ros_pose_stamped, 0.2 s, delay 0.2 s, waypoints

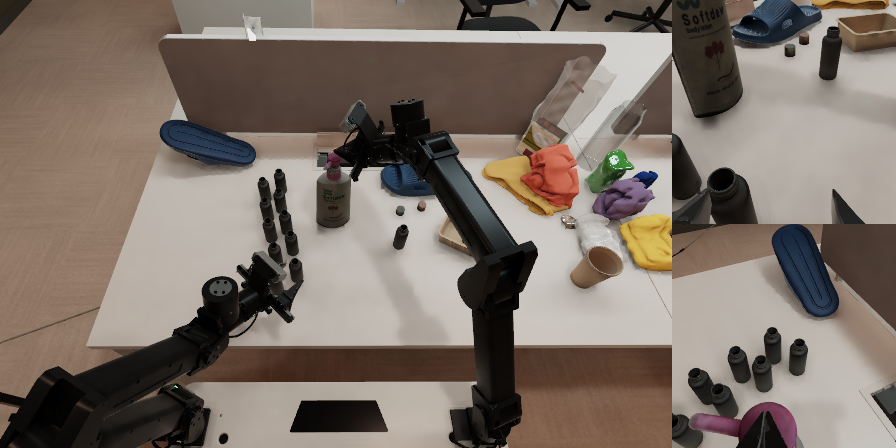R 513 2 275, 36 82 -44, 91 -41 0, 0. L 282 107 124, 68 -67 -29, -70 -71 0, 54. Camera -85 21 863, 57 -2 -82, 0 -100 2
right_pose: {position: {x: 0.5129, y: 0.0022, z: 0.2754}, orientation: {x: -0.712, y: -0.462, z: -0.444, w: 0.289}}
right_gripper: {position: 0.0000}
left_pose: {position: {x: 0.2824, y: 0.1069, z: 0.1237}, orientation: {x: 0.742, y: -0.303, z: 0.553, w: 0.226}}
left_gripper: {position: 0.0536}

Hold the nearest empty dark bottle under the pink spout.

right_pose: {position: {x: 0.5132, y: 0.0021, z: 0.2752}, orientation: {x: -0.712, y: -0.461, z: -0.443, w: 0.289}}
left_pose: {position: {x: 0.2650, y: 0.1510, z: 0.1139}, orientation: {x: 0.756, y: -0.305, z: 0.535, w: 0.220}}
